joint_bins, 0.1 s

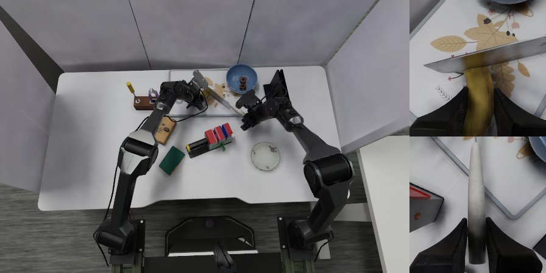R joints 16 116 -80 16 45 -40, 416 -146 81, 20 29 -94, 72 -70 -6, 19. L joints -19 148 -125 -24 49 49, 535 34 35, 28 -42 -86, -84 -54 -1, 28. Camera 59 30 998, 30 -1 -95, -2 -100 0

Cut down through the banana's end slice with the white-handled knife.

128 130 130 129 125 127 0 128 128 128 128 128 128 68
